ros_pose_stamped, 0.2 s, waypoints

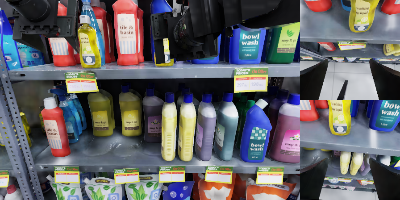R 289 -53 48, 99 6 -11, 7 -99 9, 86. L 284 260 74, 88 5 -47, 5 -100 -1, 87. Camera -143 5 76, 94 5 -33, 4 -100 -2
right_pose: {position: {x: 0.2885, y: -0.0534, z: 0.0476}, orientation: {x: 0.743, y: 0.056, z: 0.667, w: 0.013}}
right_gripper: {position: 0.0863}
left_pose: {position: {x: 0.2840, y: 0.2600, z: 0.0745}, orientation: {x: -0.859, y: -0.017, z: -0.512, w: 0.016}}
left_gripper: {position: 0.0870}

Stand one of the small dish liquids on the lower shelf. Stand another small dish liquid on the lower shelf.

right_pose: {position: {x: 0.2933, y: -0.0325, z: 0.0782}, orientation: {x: 0.742, y: 0.072, z: 0.664, w: -0.049}}
right_gripper: {position: 0.0870}
left_pose: {position: {x: 0.2891, y: 0.2474, z: 0.0810}, orientation: {x: -0.830, y: -0.041, z: -0.556, w: 0.035}}
